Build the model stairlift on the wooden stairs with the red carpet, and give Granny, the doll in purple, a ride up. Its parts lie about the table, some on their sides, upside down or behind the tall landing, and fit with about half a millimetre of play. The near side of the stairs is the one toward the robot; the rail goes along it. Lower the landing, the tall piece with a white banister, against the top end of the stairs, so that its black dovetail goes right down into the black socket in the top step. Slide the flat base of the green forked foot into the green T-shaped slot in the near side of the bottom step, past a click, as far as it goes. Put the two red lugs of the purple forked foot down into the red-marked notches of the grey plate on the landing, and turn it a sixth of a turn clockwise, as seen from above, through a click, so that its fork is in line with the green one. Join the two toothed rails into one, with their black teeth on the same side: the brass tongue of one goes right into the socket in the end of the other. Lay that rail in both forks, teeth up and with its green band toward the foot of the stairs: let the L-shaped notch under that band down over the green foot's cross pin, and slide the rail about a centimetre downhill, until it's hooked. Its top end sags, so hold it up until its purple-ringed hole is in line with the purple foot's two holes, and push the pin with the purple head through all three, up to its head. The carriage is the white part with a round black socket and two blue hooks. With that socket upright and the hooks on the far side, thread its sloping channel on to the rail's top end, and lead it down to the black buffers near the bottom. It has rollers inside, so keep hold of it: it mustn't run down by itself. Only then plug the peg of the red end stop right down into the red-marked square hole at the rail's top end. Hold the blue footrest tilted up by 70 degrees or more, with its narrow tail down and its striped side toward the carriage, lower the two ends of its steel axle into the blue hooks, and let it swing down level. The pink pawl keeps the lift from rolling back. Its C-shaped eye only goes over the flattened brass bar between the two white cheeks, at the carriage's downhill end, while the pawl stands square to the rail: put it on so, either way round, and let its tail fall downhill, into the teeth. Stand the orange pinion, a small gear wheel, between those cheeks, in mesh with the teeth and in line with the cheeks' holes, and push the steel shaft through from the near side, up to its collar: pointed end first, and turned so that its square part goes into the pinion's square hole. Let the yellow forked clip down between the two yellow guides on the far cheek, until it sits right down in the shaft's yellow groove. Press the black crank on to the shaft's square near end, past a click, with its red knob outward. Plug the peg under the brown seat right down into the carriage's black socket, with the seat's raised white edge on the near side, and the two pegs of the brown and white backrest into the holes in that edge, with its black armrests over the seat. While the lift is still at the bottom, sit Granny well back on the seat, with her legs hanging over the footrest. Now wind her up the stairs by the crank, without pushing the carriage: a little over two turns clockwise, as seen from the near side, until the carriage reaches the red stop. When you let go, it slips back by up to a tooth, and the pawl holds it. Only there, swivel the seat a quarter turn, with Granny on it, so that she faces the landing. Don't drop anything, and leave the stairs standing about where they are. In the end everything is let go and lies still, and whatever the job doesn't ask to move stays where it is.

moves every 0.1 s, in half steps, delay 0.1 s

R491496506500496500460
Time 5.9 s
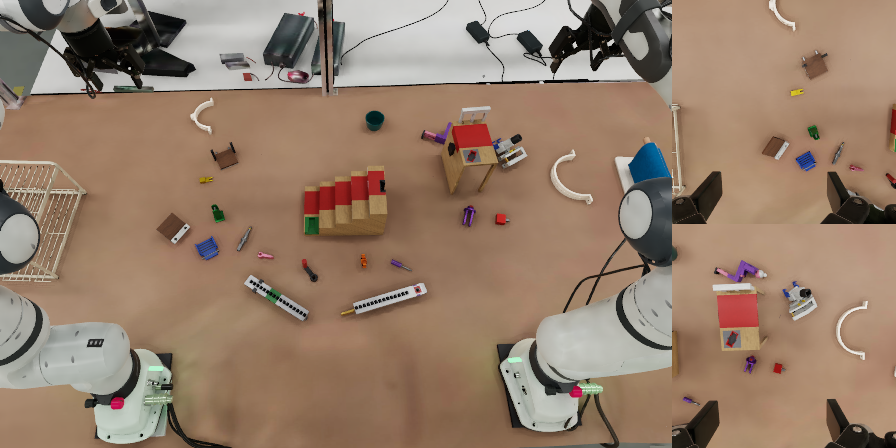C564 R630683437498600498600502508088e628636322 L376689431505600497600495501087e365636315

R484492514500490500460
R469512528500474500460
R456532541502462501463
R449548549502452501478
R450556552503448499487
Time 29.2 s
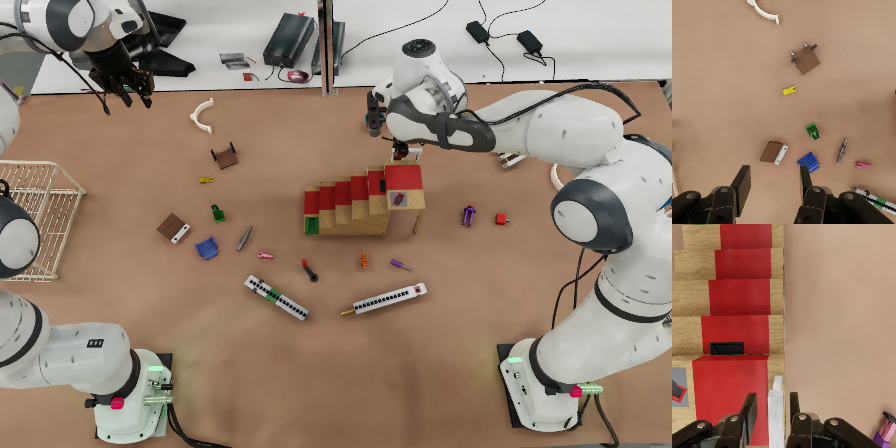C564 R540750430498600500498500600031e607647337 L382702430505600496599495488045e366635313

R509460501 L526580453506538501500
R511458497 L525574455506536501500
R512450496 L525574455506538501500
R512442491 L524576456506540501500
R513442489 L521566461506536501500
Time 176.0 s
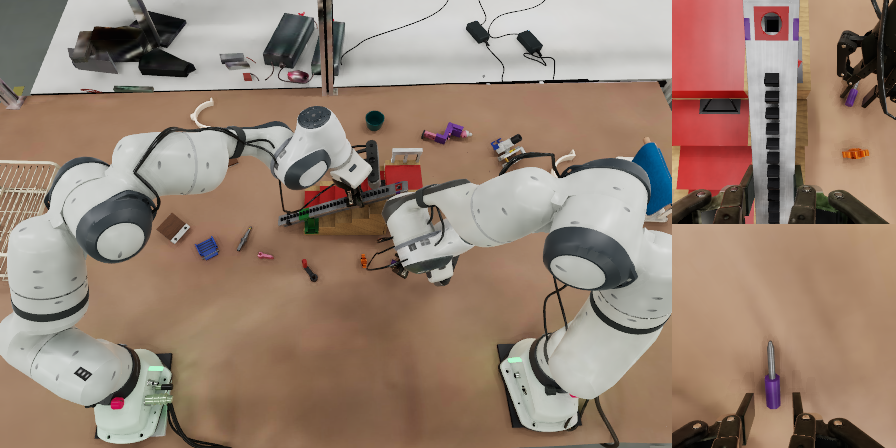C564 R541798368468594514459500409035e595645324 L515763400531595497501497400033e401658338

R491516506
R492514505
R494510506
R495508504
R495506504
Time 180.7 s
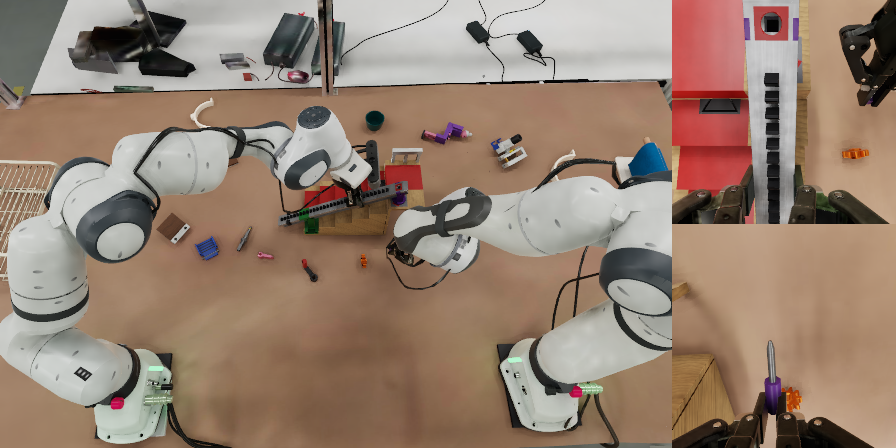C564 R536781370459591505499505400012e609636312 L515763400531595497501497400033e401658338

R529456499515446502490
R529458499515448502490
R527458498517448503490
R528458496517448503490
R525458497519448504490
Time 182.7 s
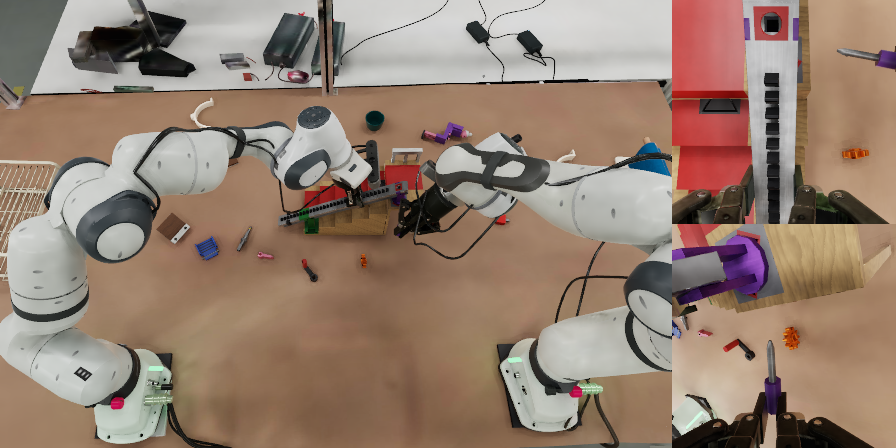C564 R538757372442579478581553476012e618632301 L515763400531595497501497400033e401658338

R523466505516468508490
R523474509512478503490 L497496501
R522482511508484498490 L497494501500500496490
R522484511507488497490 L496494500
R522486513505490496490 L496492500
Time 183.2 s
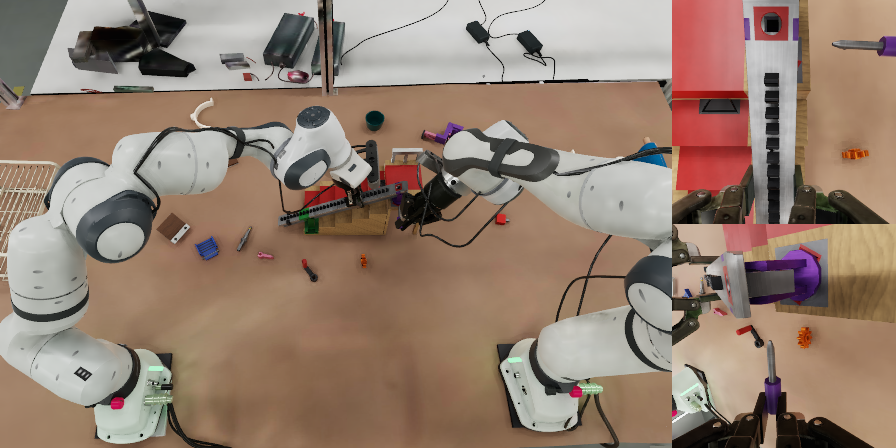C564 R538751375440576475579561496012e619632302 L515763400532595497501496400033e401658338

R522490511503492495490 L496492500
R522496511501494494490 L494492499
R519500511500494496490 L494492499
R518502516499496495490 L494492499
R518504513499496495490 L494492499
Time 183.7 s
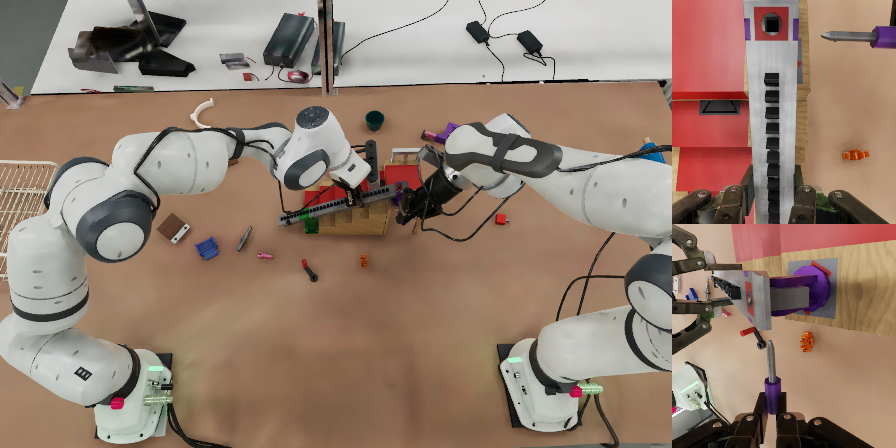C564 R539749377440576476579561498012e619632302 L515763400533594497501496400033e400658338

R517508510499496495490 L494492499
R516508505497496493490 L494492499
R515510502497496493490 L496494500
R516508500499496495490 L496496500
R516508500499496495490 L497496501
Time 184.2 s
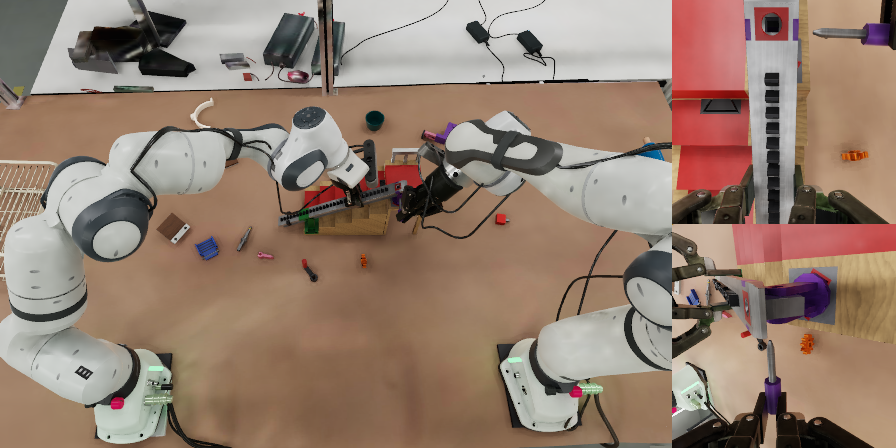C564 R539749378441577475579561499012e619632303 L514762400534594497501496400033e399658338

R513506501
R506504501
hold
hold
R497500498
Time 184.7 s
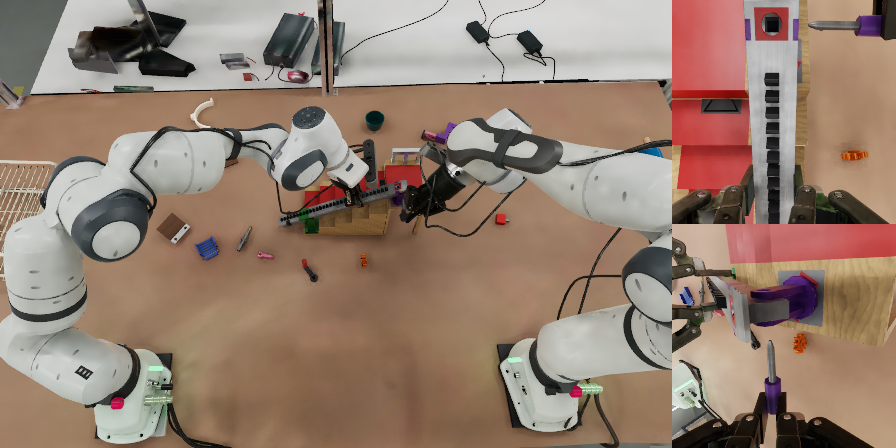C564 R541750379442577474580560500012e619633304 L514762400534594497501497400033e399658338

hold
hold
hold
hold
hold
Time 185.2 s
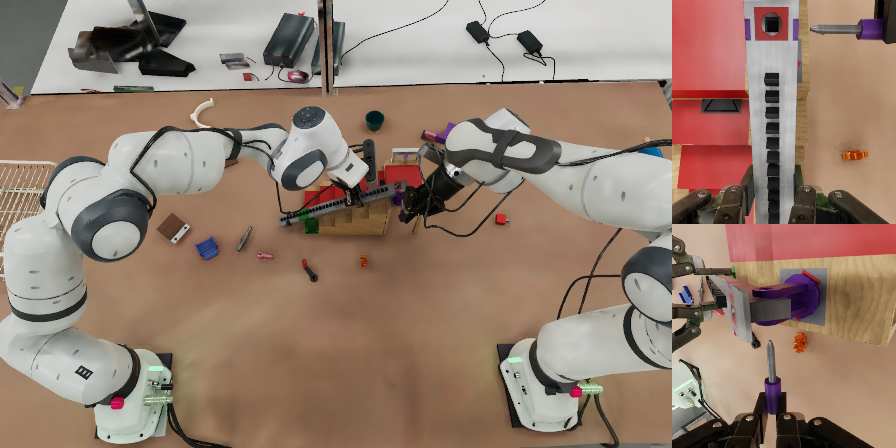C564 R541750379443578474580559500012e619633304 L514762400534594497501497400033e399657338

hold
hold
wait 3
R498498503498502499490
R495498509
R495498511
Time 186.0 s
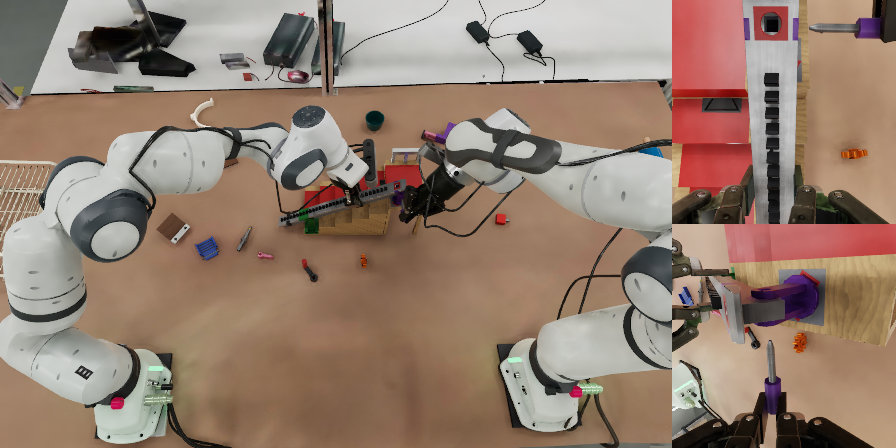C564 R541749379443578474581559499012e619633304 L514762400533594497501496400033e399657338

R496500514
R497502512
R497504512
R497506510
R498506508
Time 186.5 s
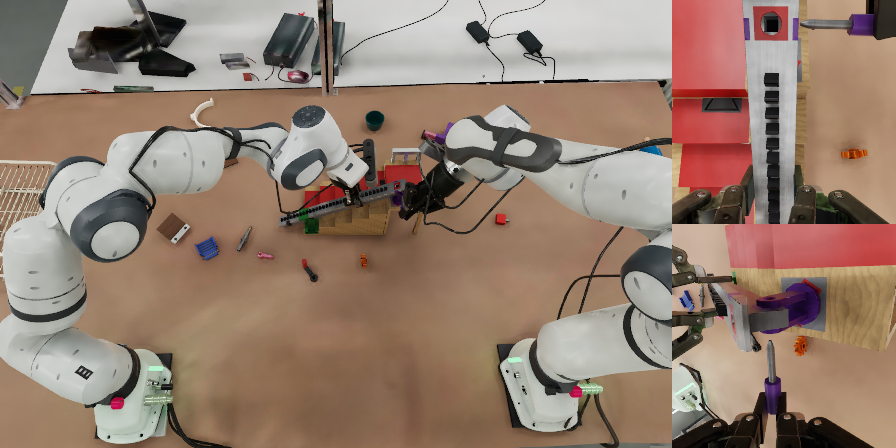C564 R541749380443578475581559499012e619633304 L514762400533594497501496400033e399657338

R497506505
R498506503
R498504503
R498504503
R498504503
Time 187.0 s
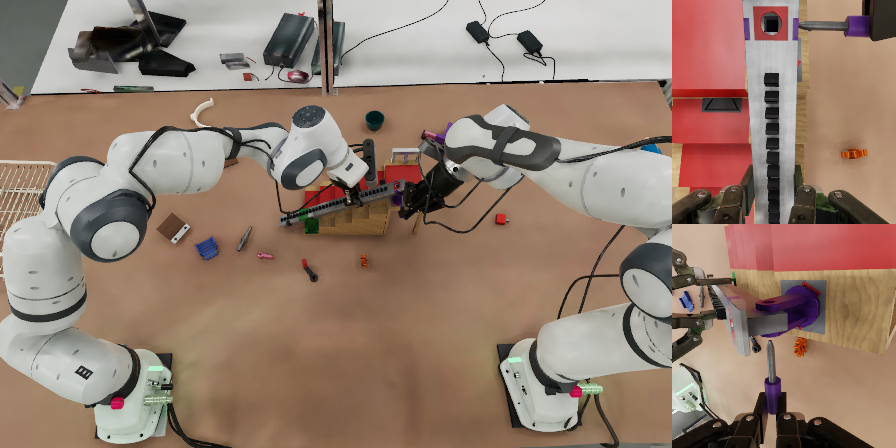C564 R540749381443578474581559498012e619633305 L514762400533594497501496400033e399657338

R499504502
hold
hold
hold
hold
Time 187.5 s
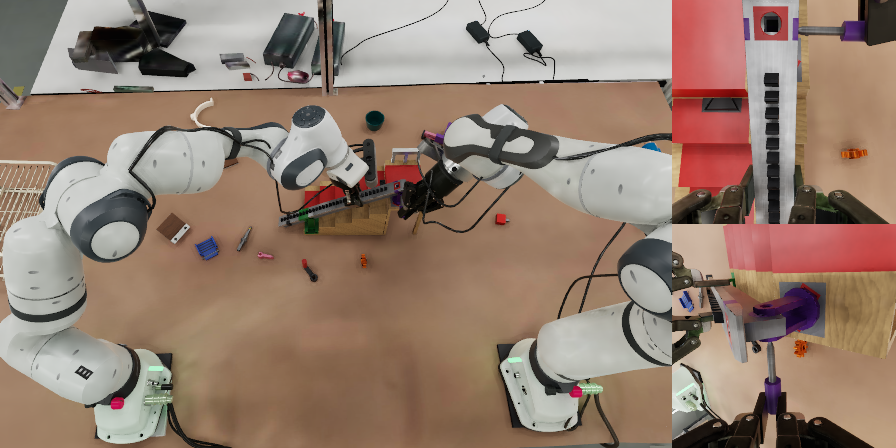C564 R540750381443578474581559498012e619633307 L514762400533594497501496400033e399657338

hold
R500498500
R502498501
R501498503
hold
R502498504
R501500505
R501500505
R500500507
R500500512
R500500516
R501502514
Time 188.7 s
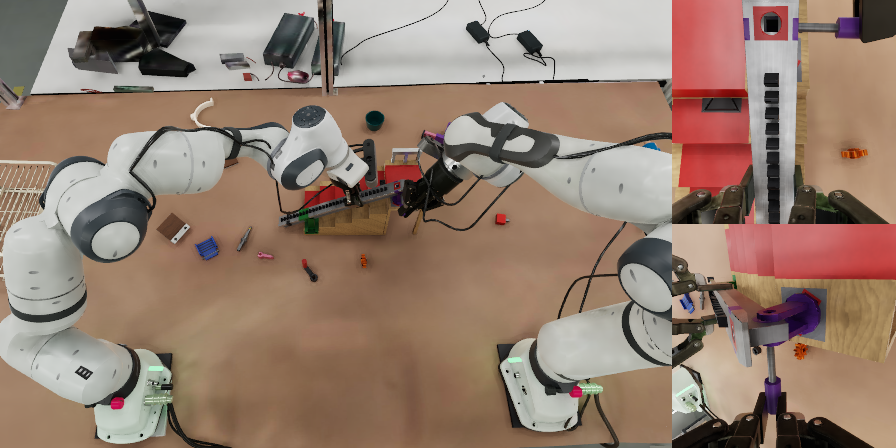C564 R540749383443578474581559499012e619633307 L514762400533594497501497400033e399657338

R500502516
R500500516
R500500516
R501500514
R501500514
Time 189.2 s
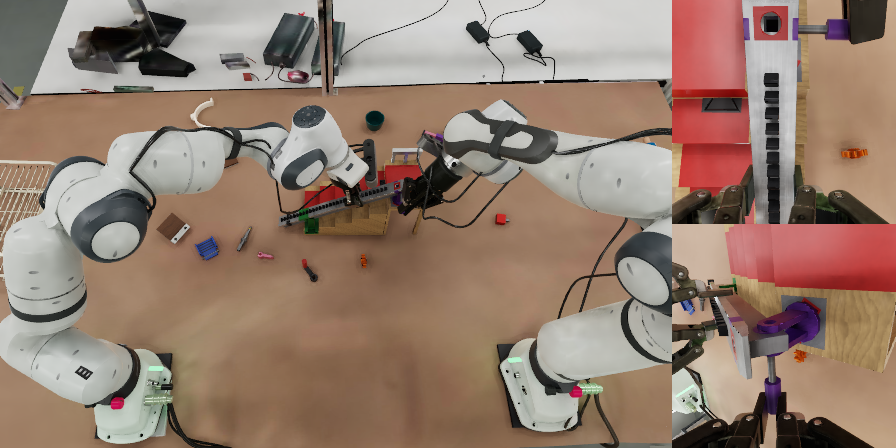C564 R540749384443578474581559499012e618633309 L514762400533594497501497400033e399657338

R501498514
R502498513
R503500511
R503500511
R503500511
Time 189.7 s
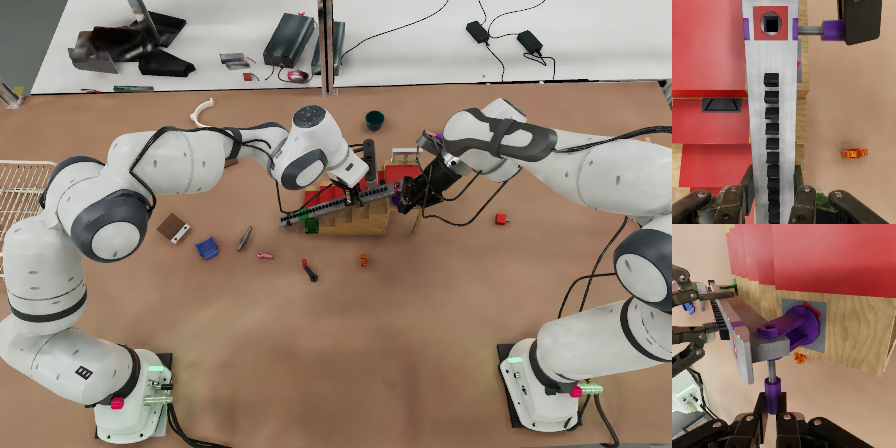C564 R540749385443578473581559499012e618634310 L514762400533594497501497400033e399657338

R502500508
R502500508
R502500508
R502500508
R503500507
R502500504
hold
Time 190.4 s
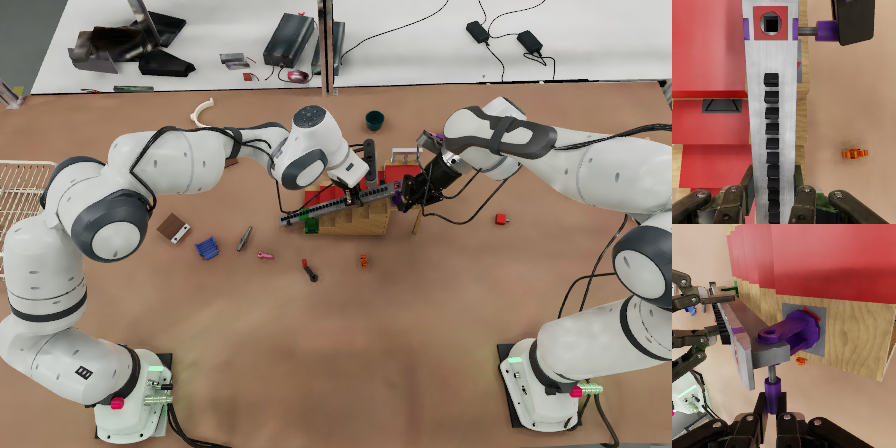C564 R540749386442577473580559498012e618634311 L514762400533594497501497400033e399657338

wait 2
R500500507502502501490
R501500514
R499500521
R502500524
R501500526
R501500526
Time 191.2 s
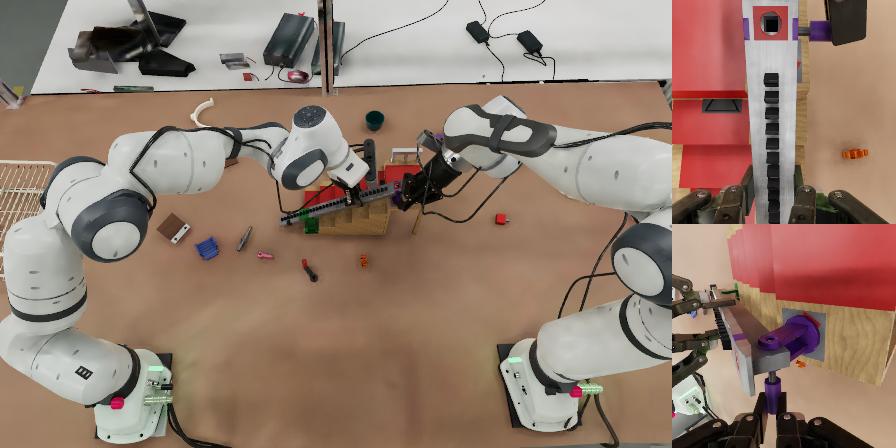C564 R540749388442577474580560498012e618634312 L514762400533594497501497400033e399657338

R501500522
R500500519
R501498526503504499490
R502498532504506500490
R502496539507506500490
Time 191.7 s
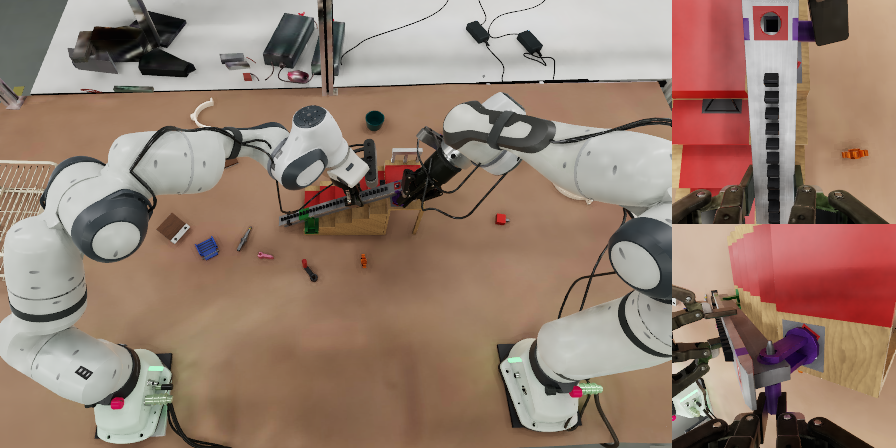C564 R540750391442577474580559498012e618634314 L514762400533594497501497400033e400657338

R505494543509508501490
R505494543509508501490
R505494543509508501490
R505494543509508501490
R505494543509508501490
R505494543509508501490
R505494543509508501490
R503496534506506501490
R502496527504504500490
R503498523
R502498515502502501490
R501498510
R501500503500500500490
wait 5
R501500503500500500514 L498500499500500500518
R500500500500500500513 L498500499500500500518
R502498501500500500513 L498498499500500500518
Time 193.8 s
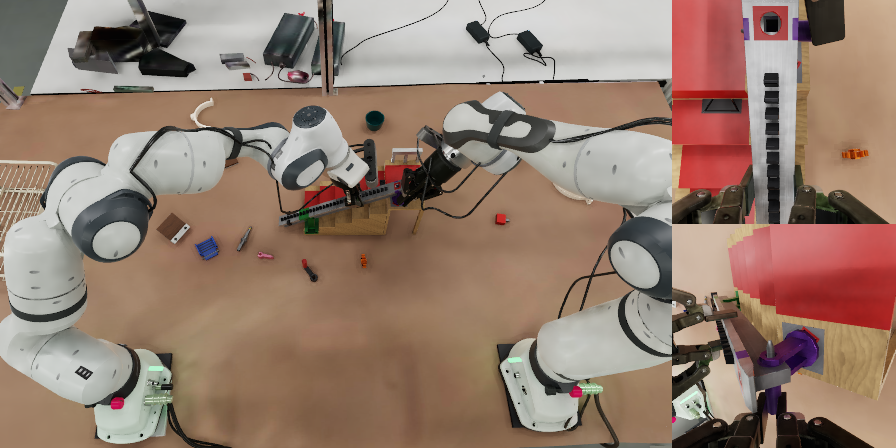C564 R540750391442578475580559498016e618635314 L514762400533594497501497400035e399658338

R501496498500500500505 L498496499500500500514
R502488497 L500486496
R507478500 L501476491
R519464504 L496462491
R530448509 L492446490
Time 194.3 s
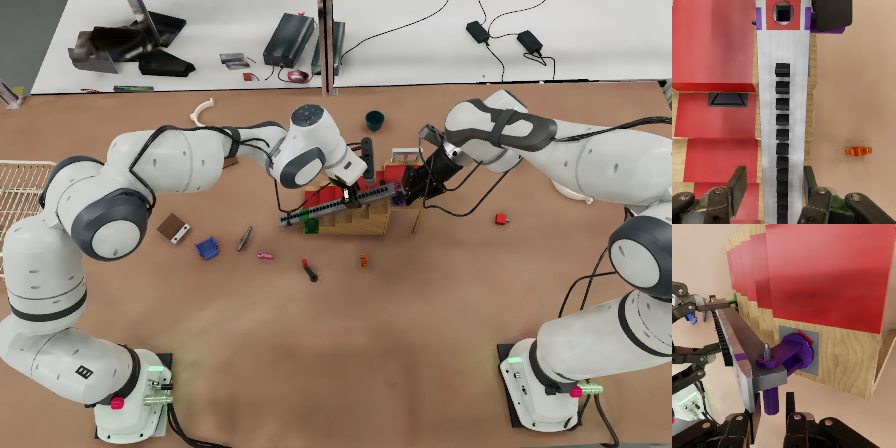C564 R542749392443578474581559498025e619634314 L513762401533594497502497400051e399657338

R540432515 L486426489
R548418517 L479412485
R545420518 L476408485
R538426514 L474412482
R539438505 L470410480
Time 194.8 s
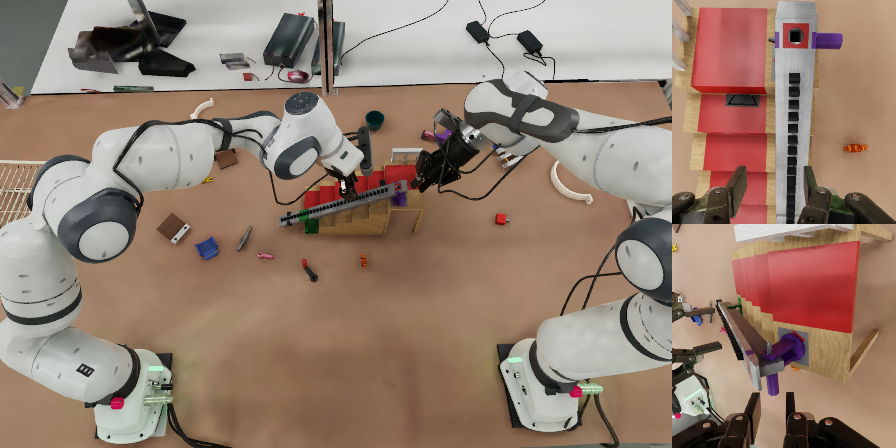C564 R550739397442578475581559497025e621634311 L510752403533594499504497400051e396654336

R543448503501498503500 L470408477497506501500
R554472512504496505500 L459406475497504501500
R563490520507494504500 L450404474496502502500
R557504518509492505500 L450414474
R555514522509490508500 L434432469497496505500
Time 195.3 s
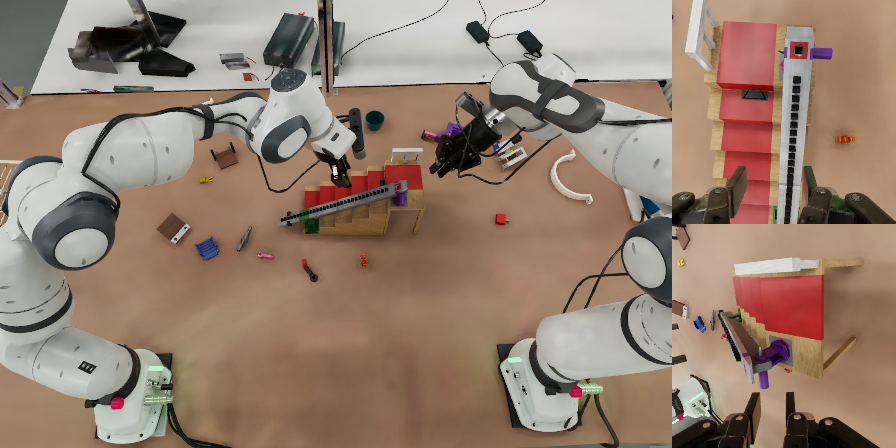C564 R562733404442579479581559498025e623633310 L504738404533594498507496400051e391648331

R553524525511488509500 L420448463496490507500
R552532529513488510500 L410460459493486508500
R554538535514488508500 L399472458492480509500
R555540540515488509500 L393480456492476509500
R553538544518488509500 L393484456494474510500
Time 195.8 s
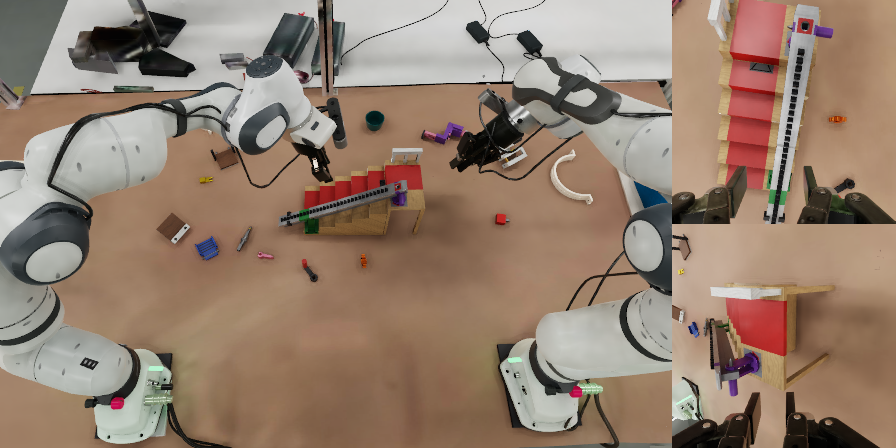C564 R577738411440578484579562506025e626634314 L489731402529596497518492402051e385641322

R554538547518488509500 L394488455493472512500
R553538548520488510500 L394488455493470512500
R551536547520488510500 L400486456494470510500
R552536550520488510500 L401486459494468510500
R552536550522488511500 L403486460494468510500
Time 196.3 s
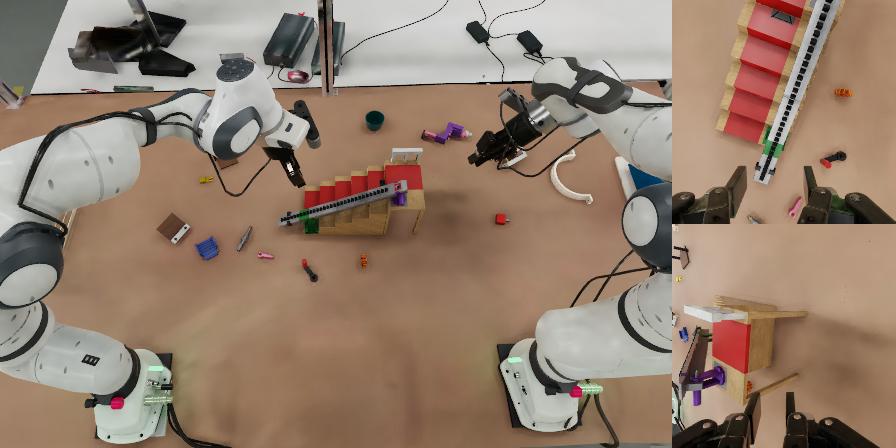C564 R590744419438578489577563515025e629636320 L473732399524597498536489407051e380636312

R549534551523490509500 L406486459494468510500
R548534552523490509500 L407486460495468509500
R547534554523490512500 L410486459497468510500
R542532554523490512500 L412486460497470510500
R542532558523492512500 L412484460497470510500
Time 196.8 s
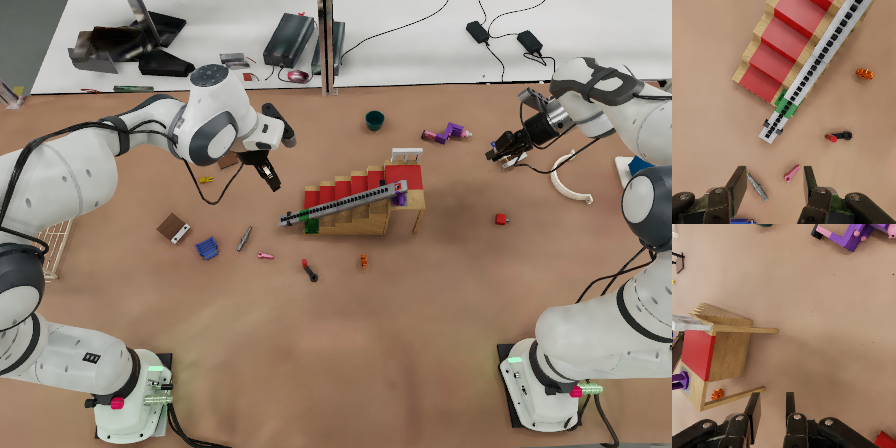C564 R605751428438578496575561527025e633639328 L456733396517599498556489418051e377633303

R543532561525492513500 L412484460498468508500
R541532560525492513500 L413484461498468508500
R543532561525492513500 L411486462498468508500
R544532562524492510500 L409486461498468508500
R543530564524494510500 L411486462498468508500
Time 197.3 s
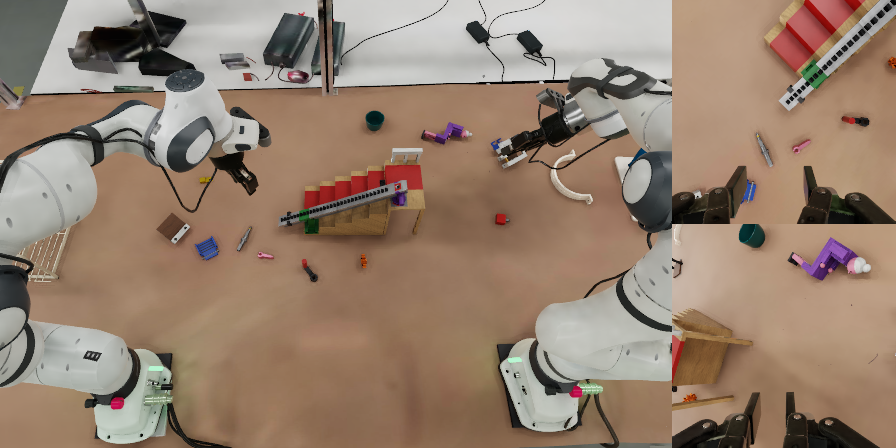C564 R621758437436576504571558539025e638644336 L438734393510599499574491433051e374632293

R543530564524494510500 L407484460499470509500
R545532565524494510500 L405484461500470507500
R543532564524494510500 L405484461502470508500
R544532566524494510500 L403486462502472508500
R546532567524494510500 L403486462502474508500
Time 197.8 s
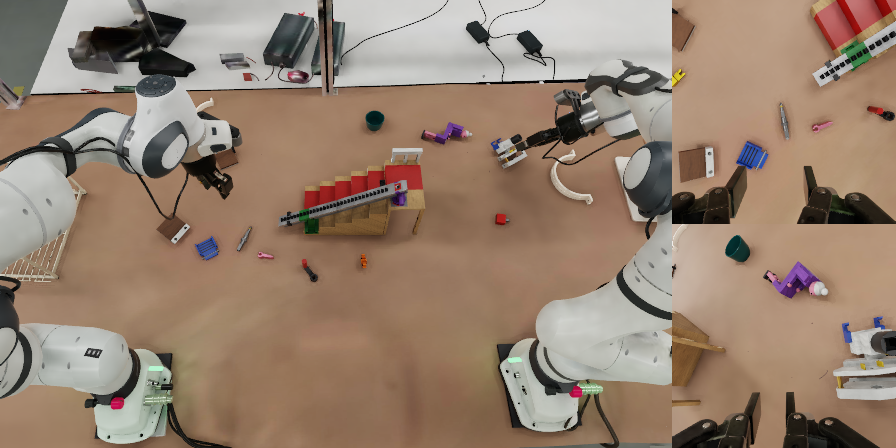C564 R635764446435575511570554548025e645650344 L421734390506600498587494451051e372631285

R543532568523494509500 L407486465502476508500
R543532568523494509500 L409486466504478509500
R542532570522494511500 L409486468504480509500
R530528563520494510500 L420486470504484509500
R521530562517494510500 L446484474503492507500
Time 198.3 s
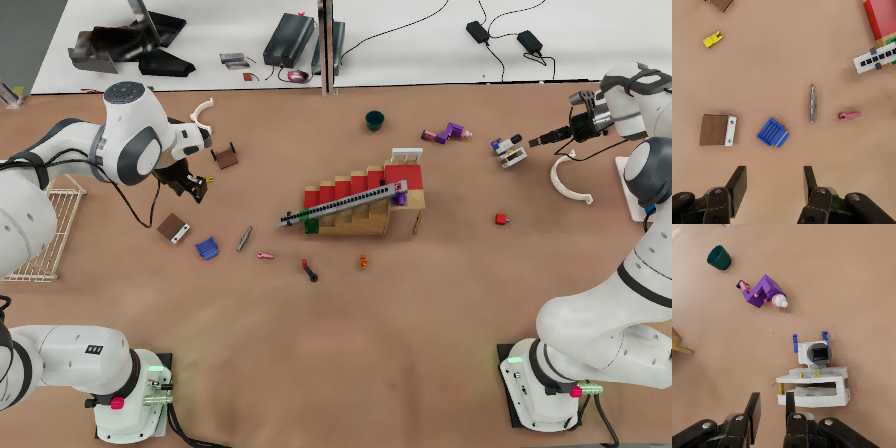C564 R649772456435574518569548554025e652659351 L404735387502600499594497465051e372632277

R510530557515494509500 L471484478504498505500
R500526554514494511500 L487482483
R482526545512494512500 L493482484
R467522539510496511500 L494482487
R458516531510496511500 L494484487
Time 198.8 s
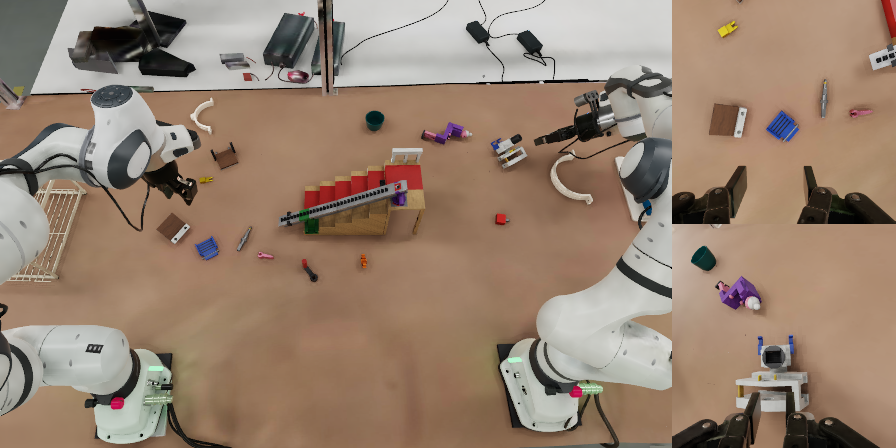C564 R655779462434573519568546557025e656667356 L401735386502600499594498467051e371633274

R453510528508496510500 L497484486
R455504524508498510500 L497488489
R455502524508498510500 L502494492
R455504524509498508500 L505500496
R455508524508498507500e484512514 L505504499
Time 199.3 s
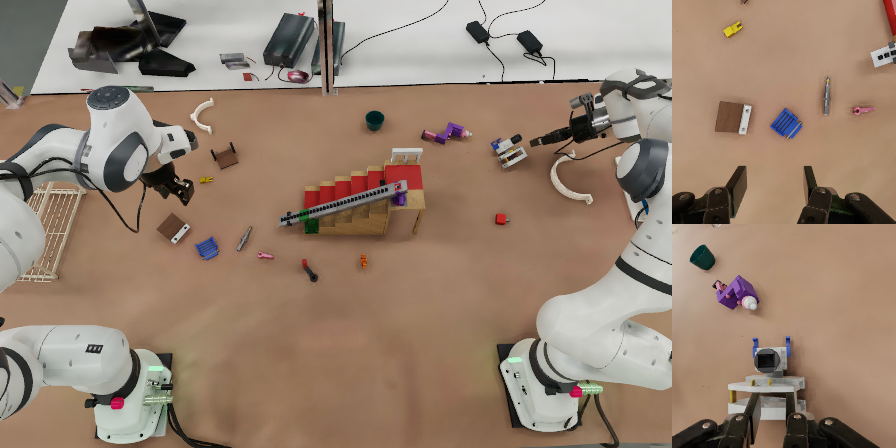C564 R652782463433572519566547558025e656670358 L400732384500600501594500466051e371633271

R455508524508500507500 L503504502
R459506522508500507500 L502504504
R464504520507498504500 L501502505
R470500519507498504500 L501502505
R472498518507498504500 L501502505
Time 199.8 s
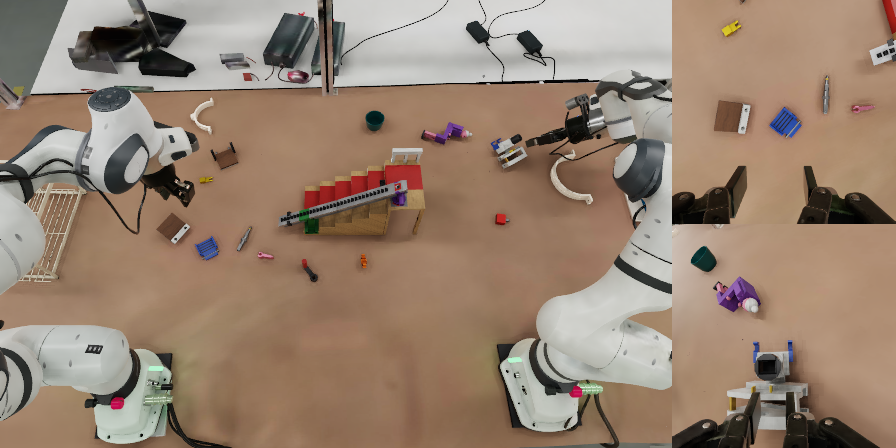C564 R650783464432571519566547558025e656671359 L401733383500600501594500466051e371633270

R474498517507500504500 L501502505
R472498516507500504500 L501502505
R474500512505498503500 L501502505
R481502507 L501502505
R492500505 L502502504
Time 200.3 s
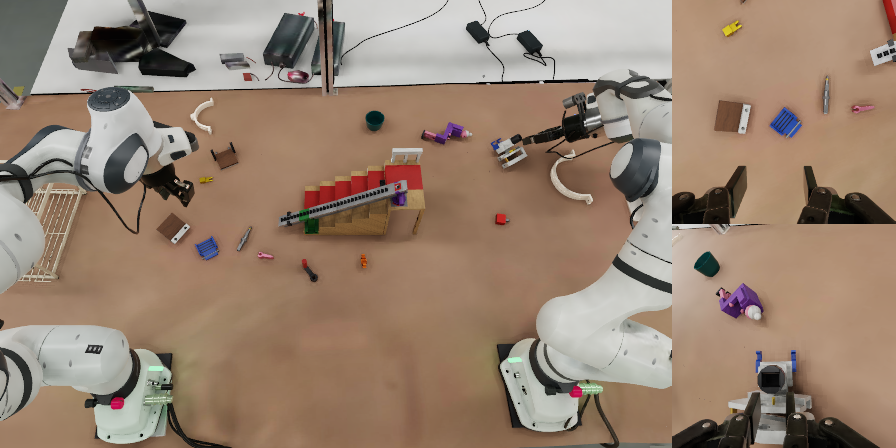C564 R647783466431569520565547560025e655671359 L400733383500600501594500466051e371633270

L504502505
R504498500 L504502505
R505498499 L504502505
L504500505
L501498505
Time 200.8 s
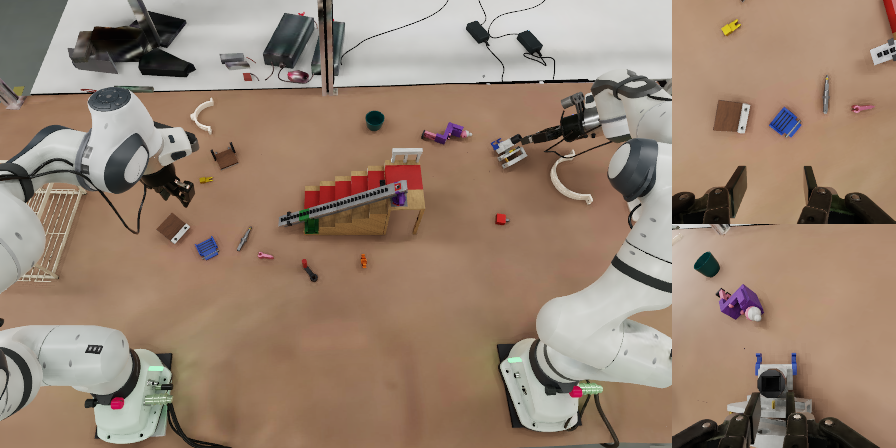C564 R647783466431569521565546560025e654672360 L401733383500600500594500466051e371633271

L502498504
hold
hold
hold
hold
R487510502500500500525
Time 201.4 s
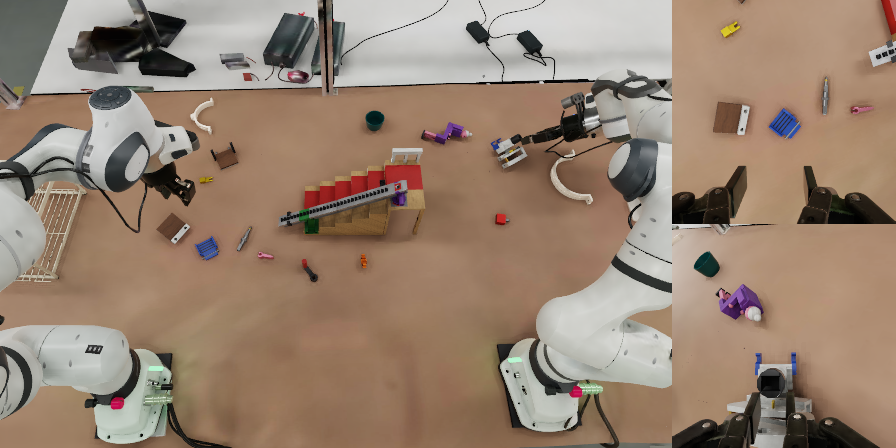C564 R647783466431569521565546560025e654672360 L401733384500600500594500466051e371633271

R474520505500500500525
R463530508500502500525
R459536510500502500512
R464534509
R470530507
